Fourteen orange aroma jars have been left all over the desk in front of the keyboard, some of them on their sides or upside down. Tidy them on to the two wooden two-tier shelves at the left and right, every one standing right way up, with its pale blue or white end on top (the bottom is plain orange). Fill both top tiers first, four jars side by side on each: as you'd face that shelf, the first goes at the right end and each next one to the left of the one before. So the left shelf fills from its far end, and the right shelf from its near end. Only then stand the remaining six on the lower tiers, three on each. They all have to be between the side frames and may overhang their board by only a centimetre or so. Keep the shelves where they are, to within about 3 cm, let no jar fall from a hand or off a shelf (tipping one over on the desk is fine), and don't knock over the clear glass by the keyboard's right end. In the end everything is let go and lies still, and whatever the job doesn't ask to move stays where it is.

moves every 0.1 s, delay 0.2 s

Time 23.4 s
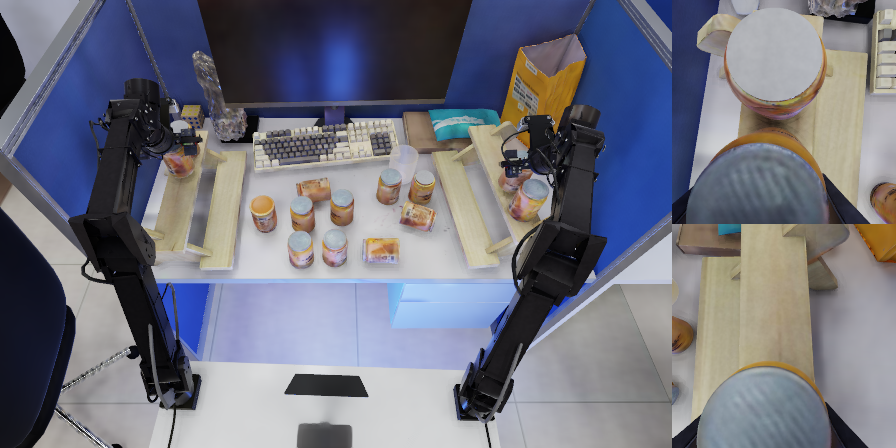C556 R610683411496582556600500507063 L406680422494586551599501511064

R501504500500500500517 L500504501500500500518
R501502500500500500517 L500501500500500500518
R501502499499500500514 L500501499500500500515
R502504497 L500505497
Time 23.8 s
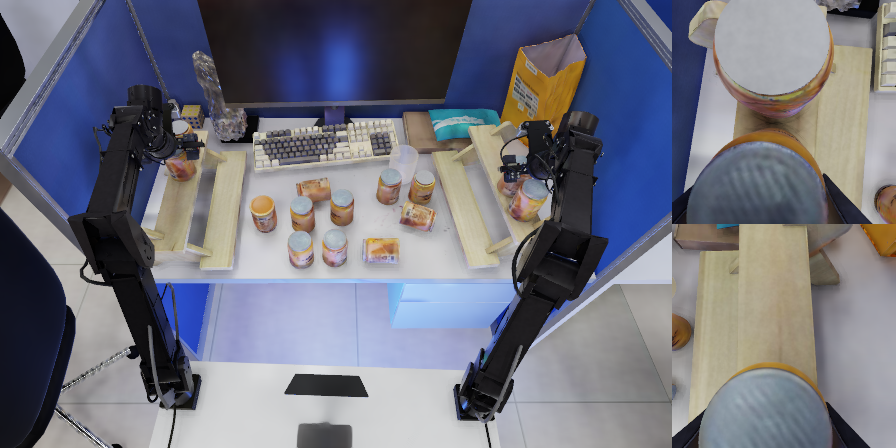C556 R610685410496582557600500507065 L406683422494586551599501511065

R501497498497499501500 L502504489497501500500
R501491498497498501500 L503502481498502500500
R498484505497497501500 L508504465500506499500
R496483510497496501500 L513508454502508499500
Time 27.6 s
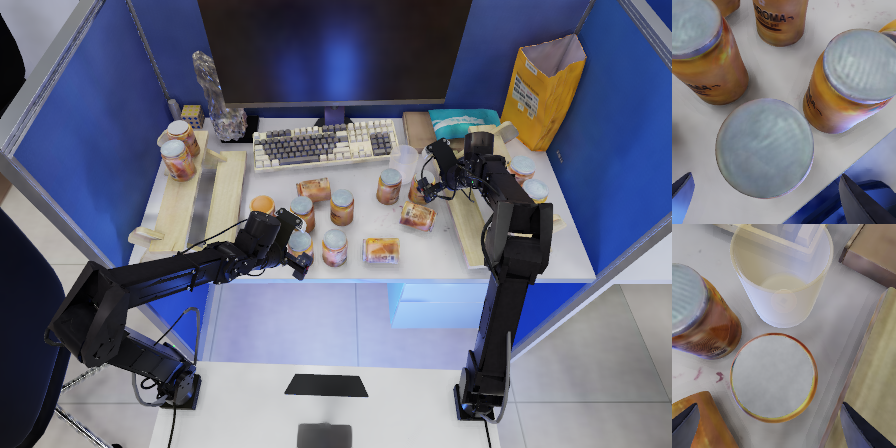C556 R564713424465578552583501555087 L479711375542571557580501440088

R497504510502499500489 L506502510502500499489
R499500507502499500489 L504500506502500499489
R500498504502500500460 L503498504502500500460
R500498502501500500460 L502498503501501500460
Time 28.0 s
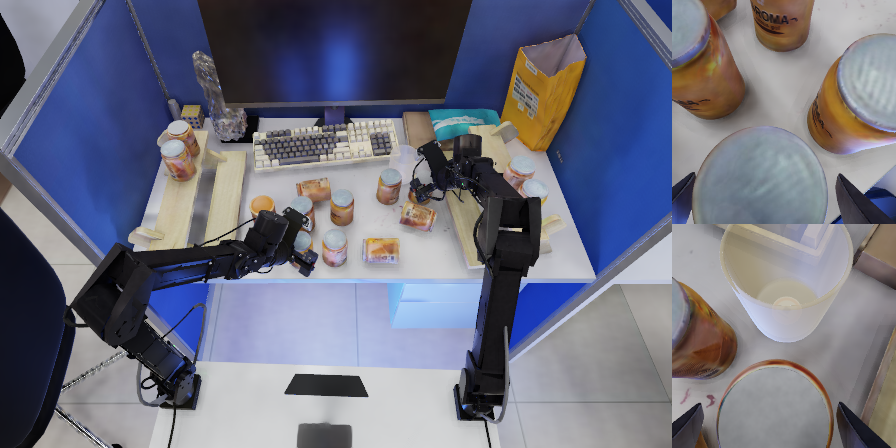C556 R561717428464578552583501556079 L481716379542570558581501441081

R500498502501499500460 L501497502501501500460
R500499502501499500460 L501497502501501500460
R499498501501499500460 L501498502501500500460
R499498501 L501497502501500500460
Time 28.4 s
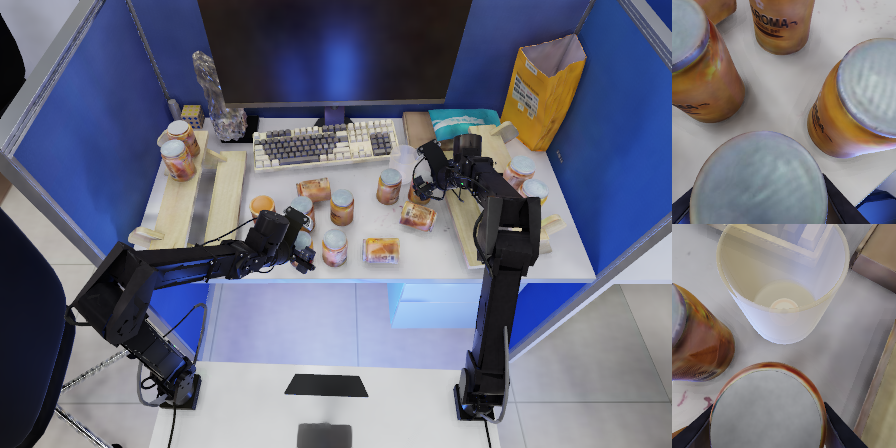C556 R561717428465578552583500556063 L482716379542570558581501441063

R499498501 L501497502
R499498501 L501497501
R500489500501501501490 L498487502
R500480498 L495478503501498499490
R503464490500503502490 L478463509501494499490
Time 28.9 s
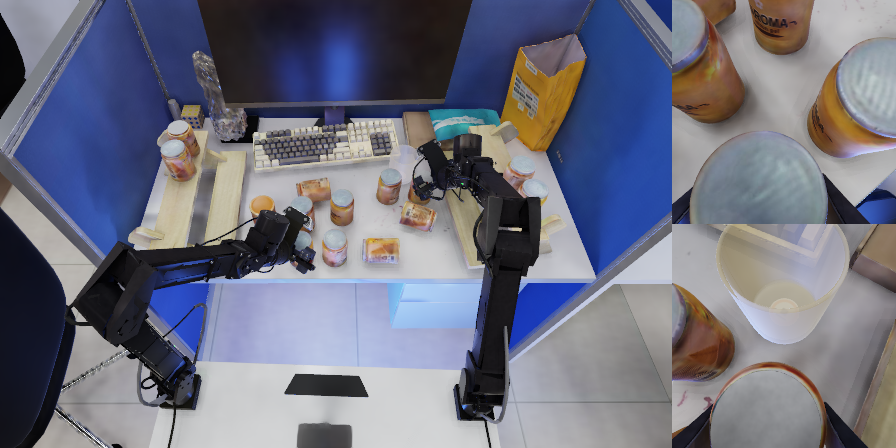C556 R561717428465578552583500556063 L482715379542570558580501441063

R507448484501505502490 L464456513501491499490
R513443486502508502490 L450454515501486499490
R518448489501510501490 L445457514500485500490
R528452497501514500490 L442458515500482500490
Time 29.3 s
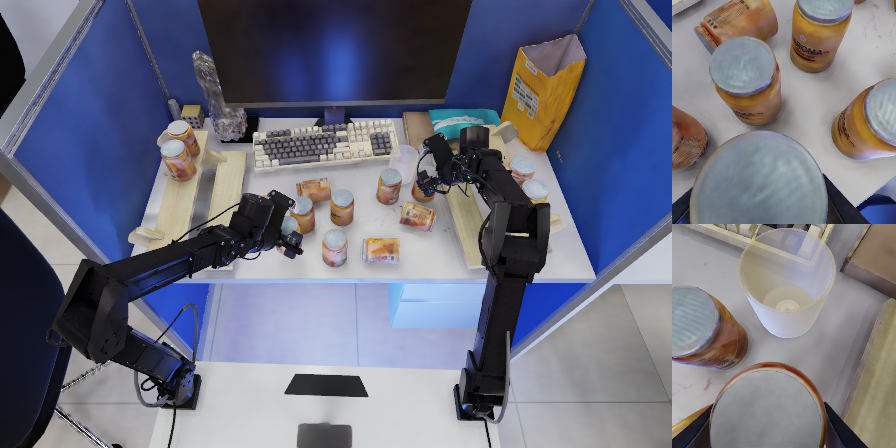C556 R563706424466578553585502553063 L472702383536569562586502448063

R537451503501516499490 L442459516500481499490
R547451509502519499490 L441461516500480499490
R552454512502520499490 L439463517500479500490
R554471512500519500490 L437468518500478500490
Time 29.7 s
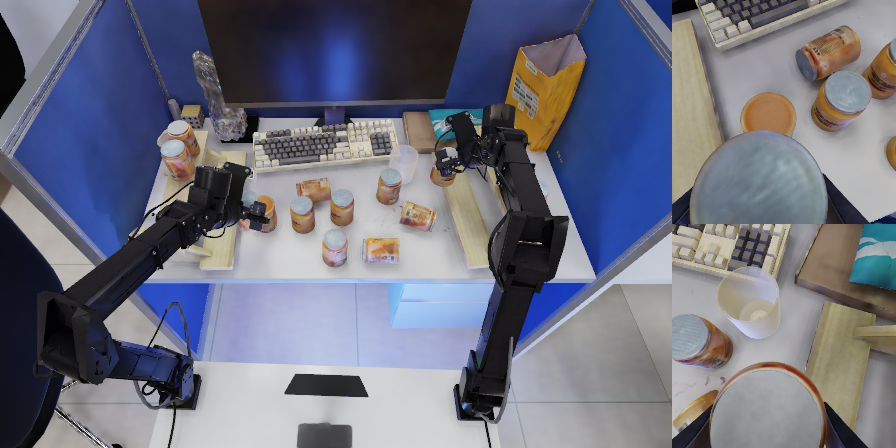C556 R574687424475577559593501537063 L449686389521569569595502470063

R553482509499517500490 L435474520500478500490
R553493505499514500490 L436487521500481499490
R552498502499512500490 L437494522500484499490
R540504500500509499490 L454502518501490499490
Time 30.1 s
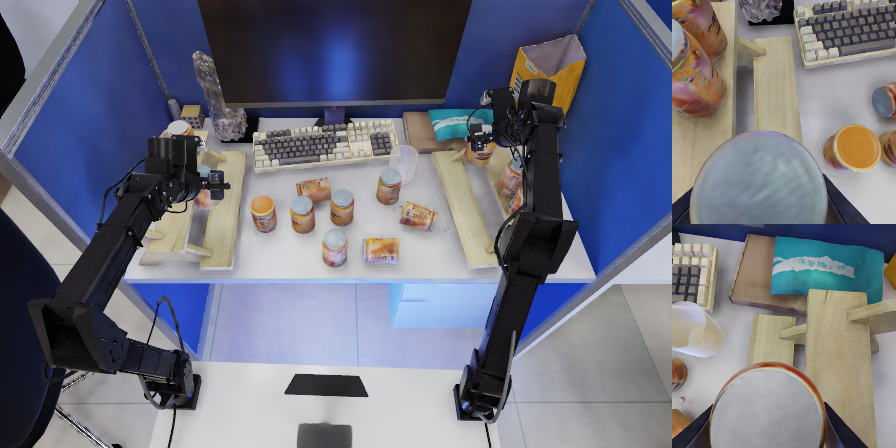C556 R594677430489576564599500516063 L424675397500569572600503497063

R527507498500506499490 L470505514502494499490
R514505500501503499490 L487504510503498499490
R505500503503501499490 L496503507503499499490
R502497503503501499490 L499500504
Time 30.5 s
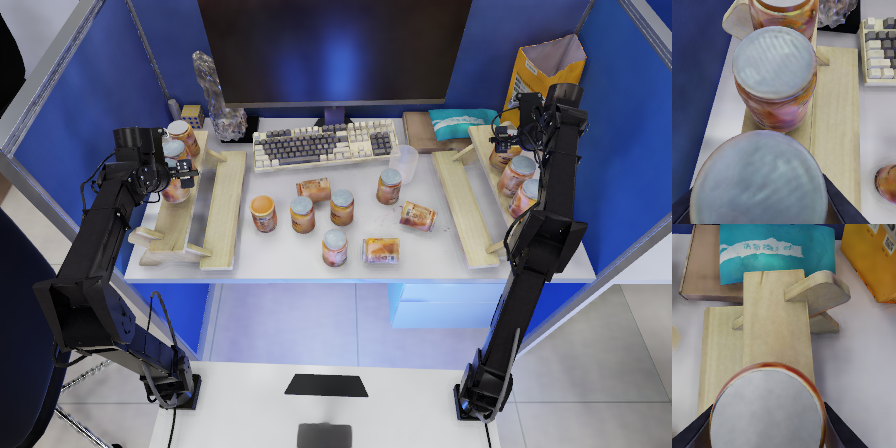C556 R608680429497578562600501505063 L407677402489571570599503512063

R500493502503501499490 L500499503
R501489503504501499490 L500497503
R501489502503501499490 L499497502
R501489502503500499490 L500497502
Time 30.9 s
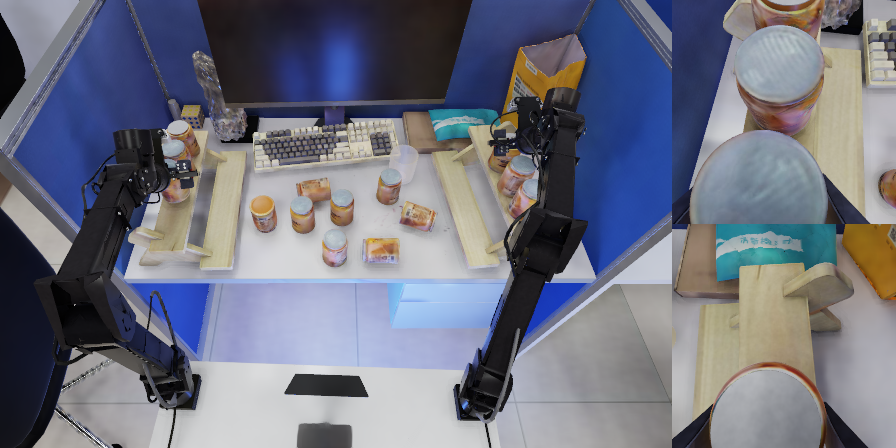C556 R608683429496579562600501505063 L407679403489570570599502513063

R501489501503500499490 L500497502
R501492500 L500497502
R501494501 L500497501
R501497501
